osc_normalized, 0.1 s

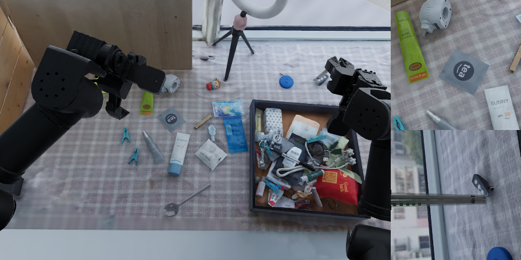R 685 -429 191, 82 -24 -51, 27 96 -1, 12. L 574 152 199, 32 -6 -95, -87 38 -32, 108. Camera 155 3 863, 42 -2 -91, -1 -100 2

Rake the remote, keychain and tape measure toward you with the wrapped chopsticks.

[-0.028, 0.005, -0.008, 0.006, 0.024, -0.004, 1.00, 0.000, 0.000, 0.000, 0.000, 0.000, 0.000, -1.00]
